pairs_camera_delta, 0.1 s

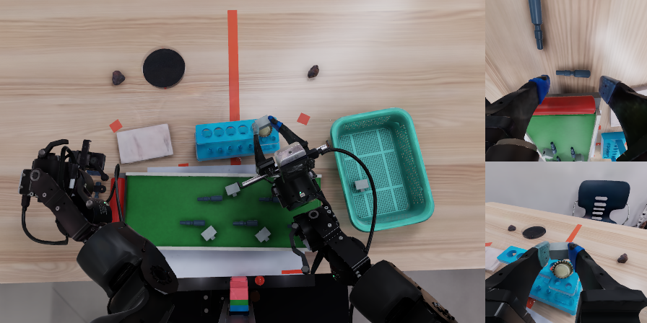R 37 -62 757, -42 -88 21, 91 -42 8, 23. L -277 57 826, -2 16 99, 10 -98 16, 62. Camera 856, 1 -17 -99

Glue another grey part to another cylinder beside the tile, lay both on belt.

R: grip=-11 | L: position x=+1 y=+2 z=+10 rotation rx=+0.0 ry=+0.3 rz=-0.3 grip=+1
